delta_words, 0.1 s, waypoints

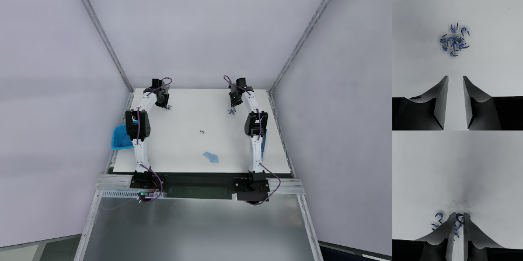R 278 918 733, -15 88 45, 95 0 30, 14. L -234 877 692, 12 86 49, 97 0 -24, 26. Camera 952, 0 87 49, 100 0 0

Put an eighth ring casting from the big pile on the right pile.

R left 2 down 11 tipnear 1 cw 1 close 14 L right 0 tipaway 0 close 1
